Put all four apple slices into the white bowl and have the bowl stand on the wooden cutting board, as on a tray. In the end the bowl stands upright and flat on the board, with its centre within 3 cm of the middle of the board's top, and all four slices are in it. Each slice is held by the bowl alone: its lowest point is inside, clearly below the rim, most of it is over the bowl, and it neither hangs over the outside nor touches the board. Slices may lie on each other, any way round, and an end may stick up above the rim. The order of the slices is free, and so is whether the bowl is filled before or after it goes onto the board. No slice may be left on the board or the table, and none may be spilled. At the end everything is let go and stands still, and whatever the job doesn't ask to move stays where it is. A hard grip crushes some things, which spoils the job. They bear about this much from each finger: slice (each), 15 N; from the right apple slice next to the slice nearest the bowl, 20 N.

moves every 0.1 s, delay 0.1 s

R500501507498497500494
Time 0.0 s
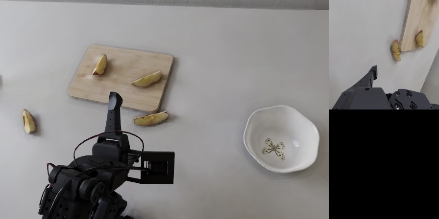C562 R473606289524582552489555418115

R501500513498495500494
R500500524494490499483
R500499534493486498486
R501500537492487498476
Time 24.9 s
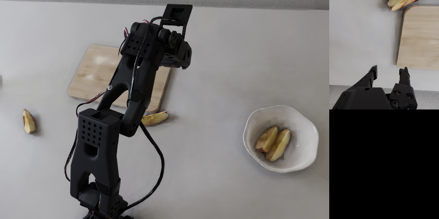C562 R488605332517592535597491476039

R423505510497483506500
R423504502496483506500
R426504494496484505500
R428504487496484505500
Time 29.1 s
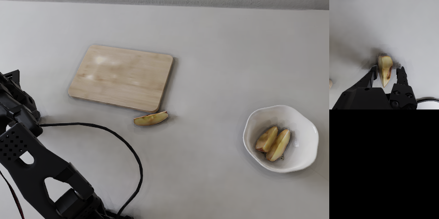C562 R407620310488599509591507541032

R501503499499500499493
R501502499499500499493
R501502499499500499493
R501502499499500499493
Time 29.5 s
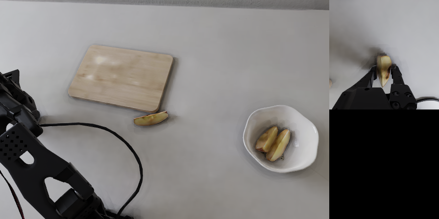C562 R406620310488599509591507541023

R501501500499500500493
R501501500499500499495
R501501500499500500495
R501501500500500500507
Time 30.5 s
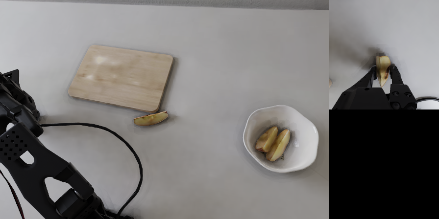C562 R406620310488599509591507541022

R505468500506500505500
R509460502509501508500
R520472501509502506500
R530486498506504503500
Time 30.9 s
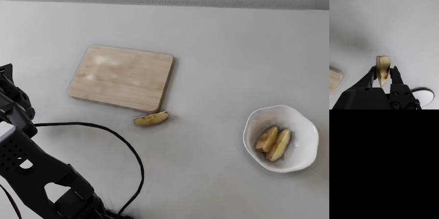C562 R410611308485598513591509541022

R535492497505505501500
R533491499506505501500
R533492499506506501500
R533491499506507501500
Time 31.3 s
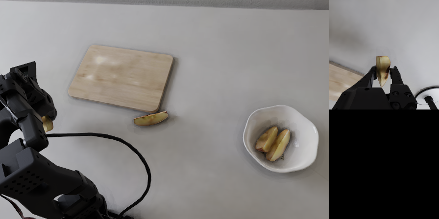C562 R425609306487598517594507534022

R519493501505504501500
R519493501505505501500
R528491501507508501500
R534491500507510500500
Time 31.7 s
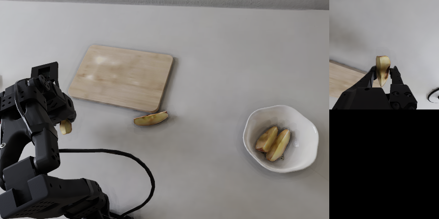C562 R436609304490597521597505525022

R519493501506505500500
R519493502506507500500
R529491501507511499500
R529491501507511498500
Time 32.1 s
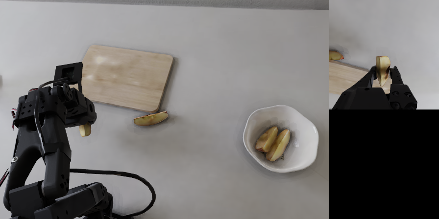C562 R447608303495596526599502513022

R529492500506512498500
R534492499506514497500
R525492500506510497500
R524493500505510497500
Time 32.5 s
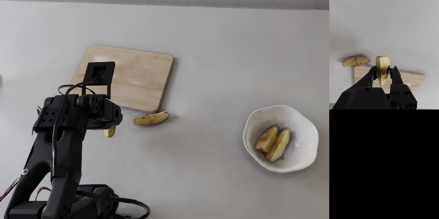C562 R461607302504595530600499493022

R532492499505514496500
R524492500505511497500
R524492500505510496500
R533492499505513495500
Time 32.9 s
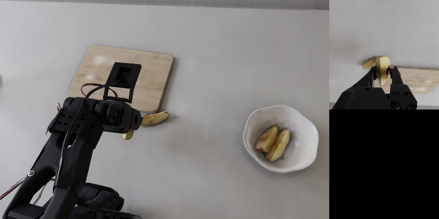C562 R470606300511595530597496477022

R527492500505511496500
R526491502505509495500
R534491501505511494500
R533490502505511494500
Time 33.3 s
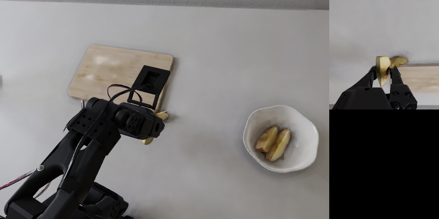C562 R481606297519594527592493461022

R533489501505509493500
R537489500504509492500
R540489499504510492500
R526489502504505494500
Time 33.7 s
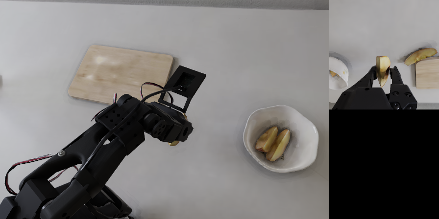C562 R494606296527593524584489447022

R526488502504504493500
R535489500503505493500
R541488499503507492500
R527488501503504493500
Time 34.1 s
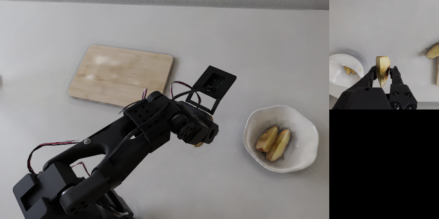C562 R505605295532592521579486440022

R527488500502502493500
R535488499502503492500
R541487497502504492500
R526487500502501493500
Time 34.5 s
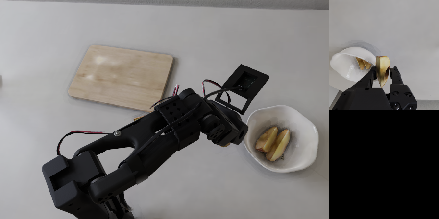C562 R517604294538590520575482436022

R526489499501501494500
R535490498500501493500
R539489496500502492500
R530497498500501495500
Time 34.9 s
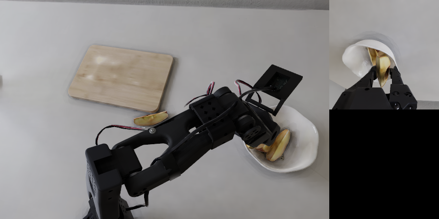C562 R528605292541590517572479434022

R524506499499500498500
R515511500499499500500
R509509501500499499500
R505501501500499498514
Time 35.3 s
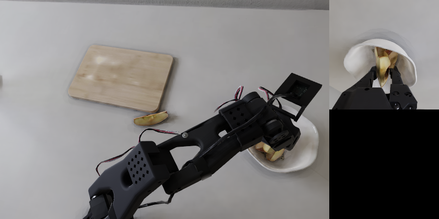C562 R535611292538591514573479434022

R503495501501499497509
R503494501501499497506
R503492502501499497500
R505490502501499496500
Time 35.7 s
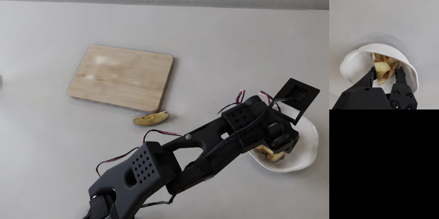C562 R534613291536592512573480435031

R505489502502499495500
R502483501502500495500
R501476500503500494500
R502471501503500492509
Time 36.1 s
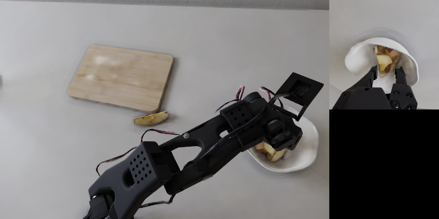C562 R535608292541590515572478435031

R501474500503500492509
R501484499502500495506
R501494499
R501499499
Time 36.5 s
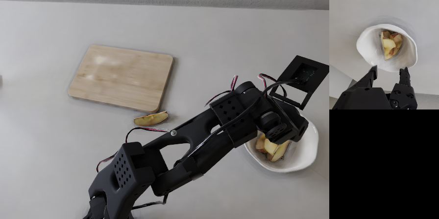C562 R536600292548586518571474434039

hold
R502498499
R502498499
R501498499
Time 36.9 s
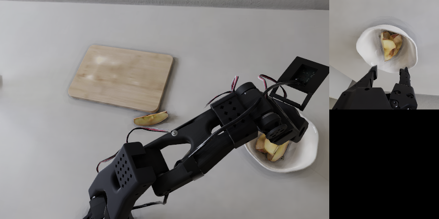C562 R536600292548586518570474434039

hold
hold
R499499501
R496500505502501501500
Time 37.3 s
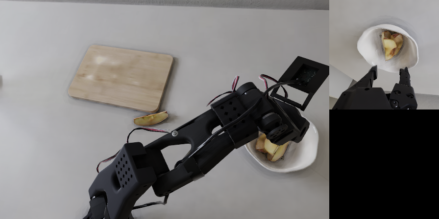C562 R536600292548586518570474434039

R492502510503503503500
R487501514504504504500
R482501519506504505500
R478502522507505506500
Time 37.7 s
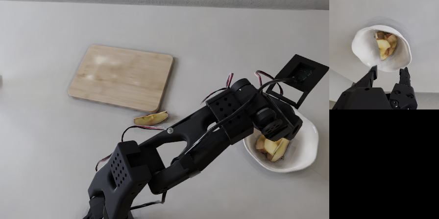C562 R533600295546587519568480430039

R475504523507506507500
R471504523507506508500
R467504522507507509500
R464505520507508509500
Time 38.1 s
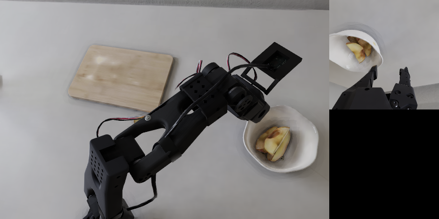C562 R522601303539589524562494422039

R461506517507509510500
R460507514506509510500
R459508511505509510500
R459509507504509511500
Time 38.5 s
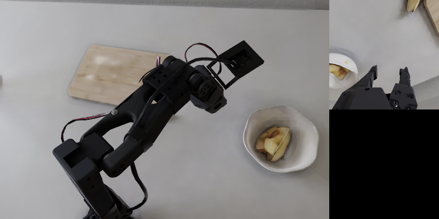C562 R507603310530591528551509414039

R460509504504509510500
R461510500503509510500
R463511497502509510500
R467510495502508509500
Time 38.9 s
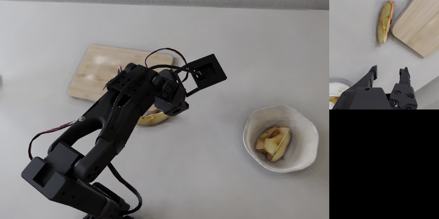C562 R491606311521593529537520409039

R471510494501507507500
R474510493500507507500
R478508493501506506500
R483506493501505504500
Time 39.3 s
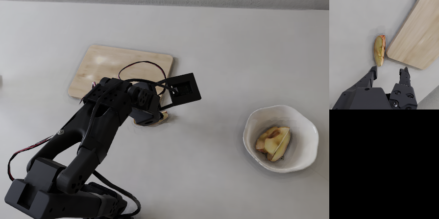C562 R480610308514595528524524406039

R487505494500503503500
R492504497500502502500
R496502499
R498501500
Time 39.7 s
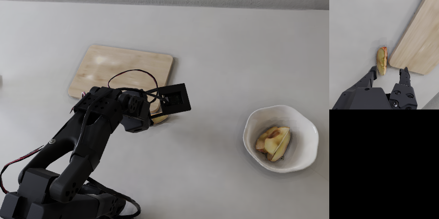C562 R476611306512595527520525405039

R498501500
R498500500
R498501500
hold
hold
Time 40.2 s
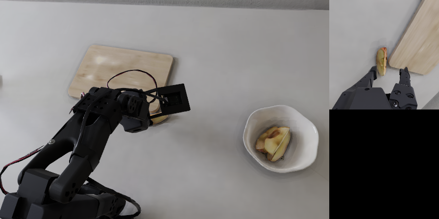C562 R476611306512595528519525405039

hold
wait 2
R499507500499500501500
R499514500497500501500
R499511499497500501500
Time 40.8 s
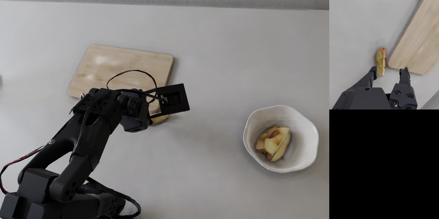C562 R476612307512595528519526405039

R500509499497500501500
R500510499496500501500
R500509499496500501500
R500505501
